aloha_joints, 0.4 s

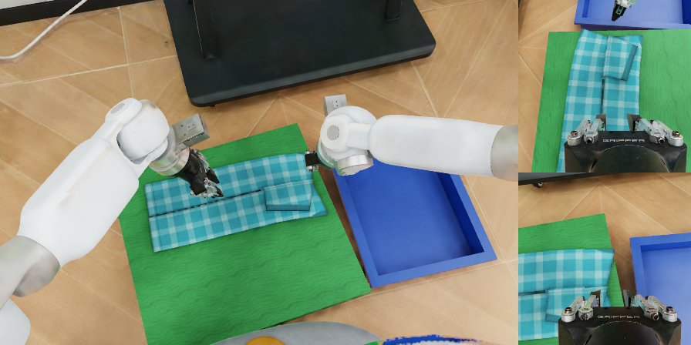R joints 6 54 -80 74 131 -21 41, 574 -222 184, 31 -3 -95, -10 -100 0, 32. L joints 8 -70 42 -59 -7 31 59, 558 5 223, 3 -40 -92, -100 -8 0, 31. Camera 65 40 1208, 46 -11 -88, -24 -97 0
[0.136, -1.214, 0.735, -1.035, -0.115, 0.542, 1.029, 0.31, 0.112, 0.935, -1.396, 1.297, 2.286, -0.365, 0.718, 0.32]

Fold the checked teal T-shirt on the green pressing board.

[0.155, -1.064, 0.718, -1.212, -0.131, 0.567, 1.050, 0.31, 0.093, 0.972, -1.384, 1.243, 2.314, -0.347, 0.732, 0.32]
